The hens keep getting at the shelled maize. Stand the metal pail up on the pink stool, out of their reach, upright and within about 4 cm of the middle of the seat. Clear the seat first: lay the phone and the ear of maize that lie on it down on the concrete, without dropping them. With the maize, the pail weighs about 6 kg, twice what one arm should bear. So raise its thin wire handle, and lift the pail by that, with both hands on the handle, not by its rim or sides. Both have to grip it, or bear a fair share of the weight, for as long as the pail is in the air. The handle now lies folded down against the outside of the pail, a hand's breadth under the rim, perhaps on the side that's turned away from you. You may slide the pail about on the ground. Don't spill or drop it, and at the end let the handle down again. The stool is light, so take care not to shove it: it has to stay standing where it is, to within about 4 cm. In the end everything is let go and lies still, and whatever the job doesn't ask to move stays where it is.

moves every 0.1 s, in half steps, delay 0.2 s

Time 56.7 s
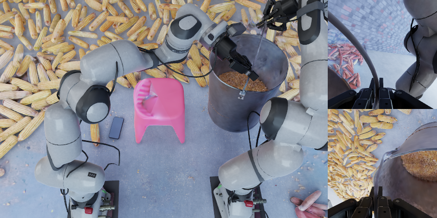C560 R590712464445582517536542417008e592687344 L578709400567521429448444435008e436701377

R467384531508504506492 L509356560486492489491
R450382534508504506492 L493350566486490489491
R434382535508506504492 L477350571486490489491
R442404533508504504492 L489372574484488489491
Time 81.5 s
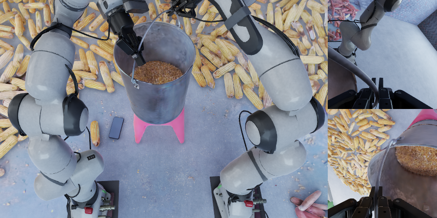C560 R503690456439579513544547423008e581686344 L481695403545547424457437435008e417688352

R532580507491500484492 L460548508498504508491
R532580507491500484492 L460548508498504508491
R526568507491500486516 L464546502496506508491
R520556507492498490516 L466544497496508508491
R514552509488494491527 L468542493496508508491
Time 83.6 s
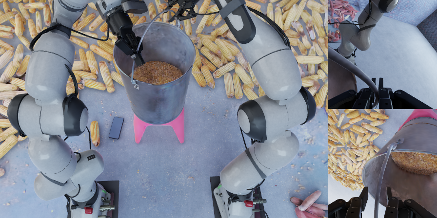C560 R501696458439580501551540424035e577686352 L481695403546546424456437436008e417688352

R502500496 L474540491498508510491
R502502496 L474540491498508510491
R502502496 L474540491498508510491
R502502496500500500493 L477530487498508510491
R502502496500500500493 L479520483498510508491
R500502496498500500486 L481514481498510508514
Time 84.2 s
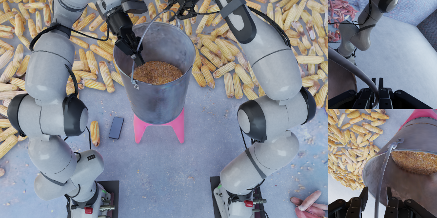C560 R502695458439579501551540424034e577686352 L481695403546546424456437436008e417688352

R500504496498500500492 L481508477498510506505
R500504498498500500494 L481508477498510506521
L485510483498508506513
L485508485498508506514
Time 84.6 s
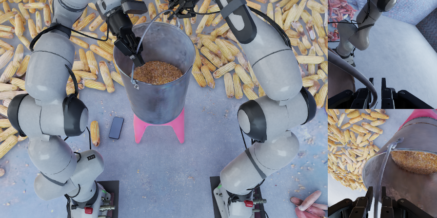C560 R502695457439579501551540424019e577686352 L480695402545546423455437436016e418688352

L486510489498506506500
L486510491498506504500
L486510493498506504500
L488510495500504504500
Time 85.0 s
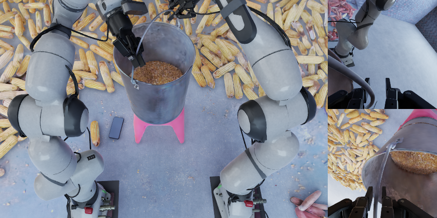C560 R502695457439580501551540424019e577686352 L480694401544546423455437437030e418688351

L492510498
L494508500
L496506500
L498504502
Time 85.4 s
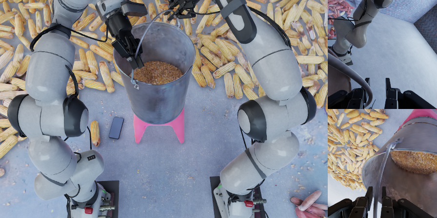C560 R502695457439579501551540424019e577686352 L479695400542546422455436438030e418688351

R500498500 L500502502500500500516
R500496500498500502500 L500500502500500500516
R502496498498498506500 L493492514500500500516
R504496496498496508500 L489486526500500500507
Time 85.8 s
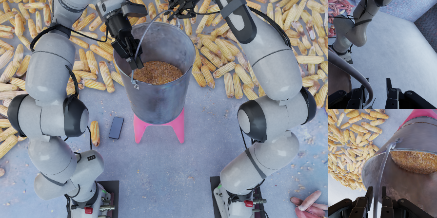C560 R502695457439579500551540424019e577686352 L478696400541546422455436438042e418688352

R512496491499488514500 L470468555500500500510
R519496485503480520500 L454450582500500500508
R529498477507472526500 L426440593498502502516
R537500470511468529500 L402438596496502502510
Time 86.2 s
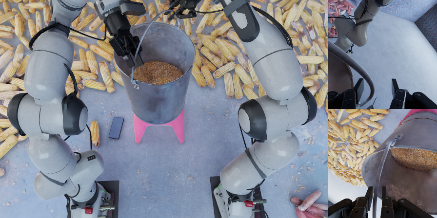C560 R502694456434575497551541425019e578686352 L476694404542547423455437437057e415689356

R544506464515464531500 L382446585496502502517
R546510462517464531500 L373456572498502500509
R546514460521464531500 L393466555500500502511
R544520460523466531500 L416472540
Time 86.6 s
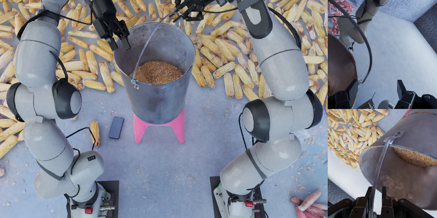C560 R507694452426566489555551434019e581686350 L463688413542546422455436438073e409693369

R542524462527468533500 L449478524
R540526464526470535500 L473482513
R536528466527474533500 L490486506
R531528469525478531500 L498488502
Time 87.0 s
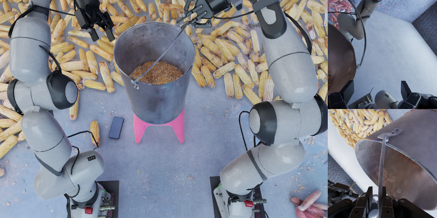C560 R514697447418554481556568452019e586686346 L451686419542545421454435439080e403699379

R523522477521484525500 L498488502
R517514483517488519500 L496490504
R509506488511494513500 L494494504
R504500492508496506500 L496498504
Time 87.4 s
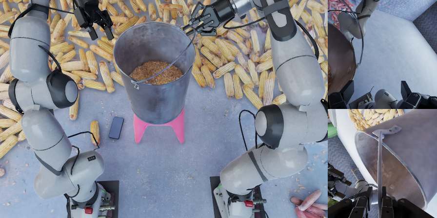C560 R518701443413544477550579464019e589686343 L451685419541547422455435438080e403700380

R502496496506498504500
R502496500506500502500
R502496500
R502496500 L502498496
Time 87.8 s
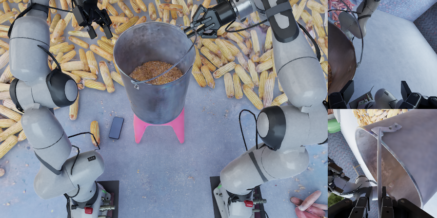C560 R518702442413542476548581466019e589686342 L450684420541547422455435438080e403701381

R502498502
hold
hold
hold
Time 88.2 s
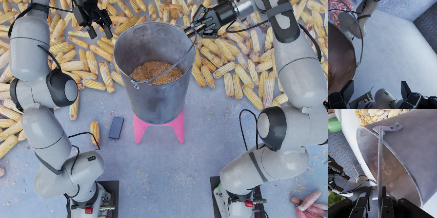C560 R519701442412542477548581467019e590687341 L450684420541546422455435438080e403701382

hold
hold
hold
R502506502504498504500
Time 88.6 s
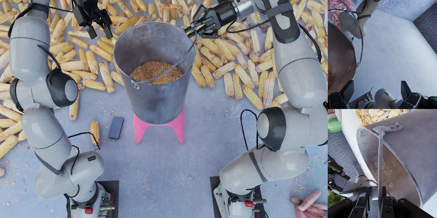C560 R519701442412542477548582467019e589686341 L450684420541547422455435438080e403701382

R508510500508496508500
R518520497515490519500
R530528491521486529500
R541534488524484537500
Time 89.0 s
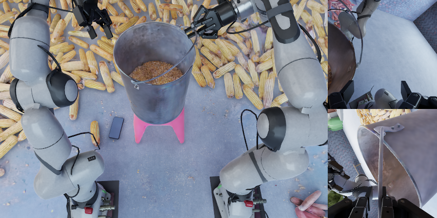C560 R519702442411540477546584472019e590687341 L451684419541547422455436438080e403701381

R547538484526482541500
R545542482528482543500
R539544484528482543500
R525548487530486543500
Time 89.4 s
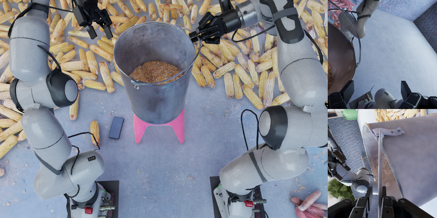C560 R524708441407529475533593485019e591687341 L451684419541547422455436438080e403701381

R514554491532490541500
R506556494534492542500
R504558498536494540500
R498556502536496540500
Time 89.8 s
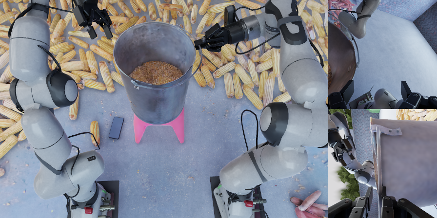C560 R528717440404511474510599505019e591687343 L451684419541547422456435438080e403701381

R490556504536496540500
R488554507534496540500
R489552512534496540500
R505544514527496531500
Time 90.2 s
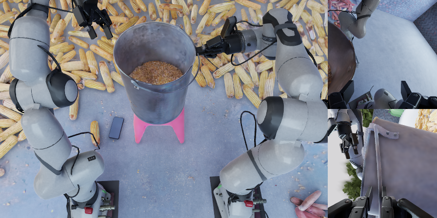C560 R527725441403498476493597522019e590687347 L451684419541547422456435438080e403701381

R519536517519494523500
R545522520511494513513
R567510525508494506513
R583500532506494500527
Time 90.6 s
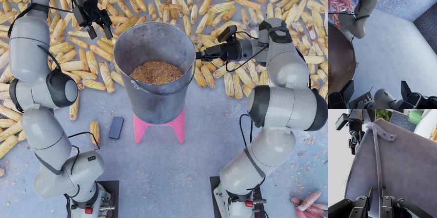C560 R528733442404485475477591534022e585688358 L451684419541546422456435438080e403701381

R591498534504494498517
R581500532502494496527
R569504527502492496518
R543506520502492496509
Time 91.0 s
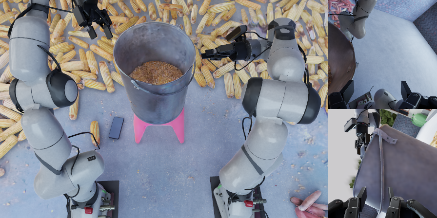C560 R541732446404483476475590536050e582689365 L451684419541546422456435438080e403701381

R521504513502490496500
R508504508502490496500
R504500504500492496500
R504500502500492496500
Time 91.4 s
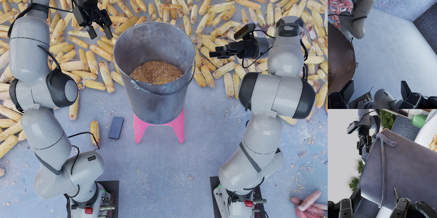C560 R546733448404483476475590536060e581691369 L451684419541546422456435438080e403701381

R504498502500492496500
R504498502500494496500
R502502502500496496500
hold
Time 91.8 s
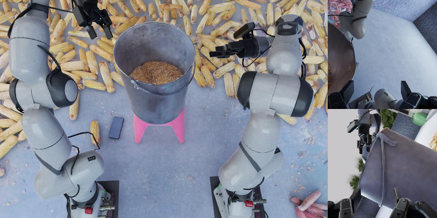C560 R546733448405483474475590536060e580691371 L451684419541546422455435438080e403701381

hold
R496500496
R498500496
R500500496
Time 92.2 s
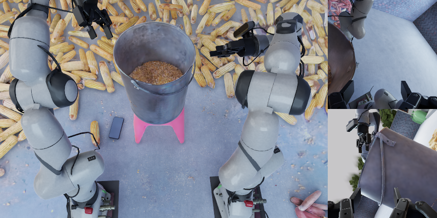C560 R546733449405485473475590535060e579692373 L451684419541546422455435438080e403701381

hold
hold
hold
hold
hold
